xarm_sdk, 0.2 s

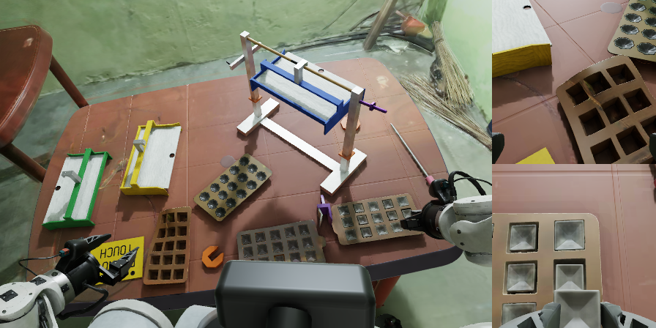R 360 -275 75, 50 9 -86, 18 -98 1, 23. L 248 415 125, 75 -29 -59, -36 -93 1, 82. Camera -4 -11 851, 54 17 -82, 9 -99 -14
right.set_servo_cartesian([360.0, -274.5, 74.8, 179.5, -30.5, 10.7])
right.set_gripper_position(234)
left.set_servo_cartesian([248.3, 415.1, 125.3, 179.4, -53.7, -20.3])
left.set_gripper_position(850)

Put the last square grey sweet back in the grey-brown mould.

right.set_servo_cartesian([356.3, -272.4, 74.7, 180.0, -30.3, 11.0])
right.set_gripper_position(0)
